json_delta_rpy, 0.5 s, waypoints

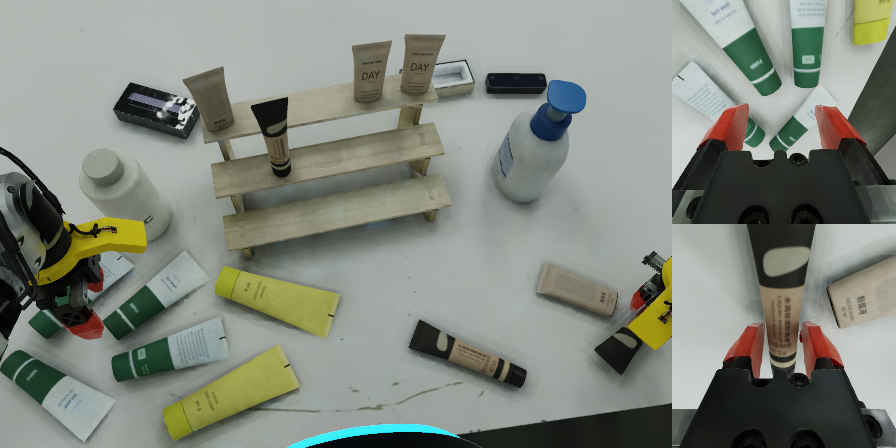R 192 -380 20, -10 -5 -99, 83 54 -11, 28. L 263 261 91, -25 -4 -97, -95 -19 25, 56. Camera 83 20 639, 41 -5 -91, -12 -99 0

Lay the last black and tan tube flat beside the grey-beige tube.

{"right": {"position": {"x": -6.4, "y": -6.8, "z": -2.2}, "rotation": {"roll": -0.8, "pitch": 0.5, "yaw": -2.0}, "grip": 0.49}, "left": {"position": {"x": -0.2, "y": 0.1, "z": -0.2}, "rotation": {"roll": 0.0, "pitch": 0.1, "yaw": 0.0}}}
